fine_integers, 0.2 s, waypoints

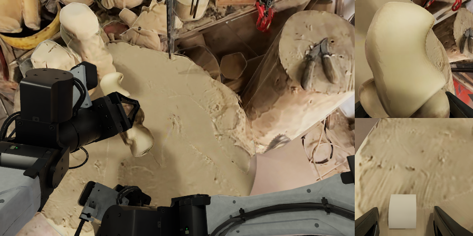R 167 162 14, 40 56 -73, 81 -58 0, 51. L 328 85 119, 43 -68 -59, -18 -71 68, 63. Camera 86 119 615, 36 -25 -90, -29 -95 14
16702,16222,1449,-23494,-12105,-9341,5137,32823,8505,11874,22804,15,6182,6322

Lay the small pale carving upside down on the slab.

16268,14148,6285,-22947,-11545,-9051,6174,31987,6775,16982,20264,-1581,6729,2306
